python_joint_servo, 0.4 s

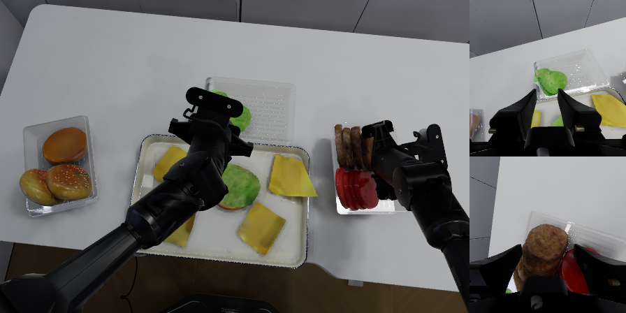R joints 9 102 -66 -8 29 82, 429 -257 70, 51 -3 -86, -80 -38 -46, 98. L joints -39 103 -82 39 43 -49, 430 70 145, 70 2 -71, -15 -97 -17, 40. Camera 156 11 759, 33 3 -95, 11 -99 1
right.servo_j([0.161, 1.773, -1.146, -0.140, 0.505, 1.425])
right.gripper.move(0.098)
left.servo_j([-0.681, 1.790, -1.434, 0.676, 0.749, -0.856])
left.gripper.move(0.040)

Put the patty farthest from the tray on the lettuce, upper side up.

right.servo_j([0.161, 1.773, -1.147, -0.140, 0.505, 1.424])
right.gripper.move(0.099)
left.servo_j([-0.746, 1.658, -1.284, 0.525, 0.651, -0.740])
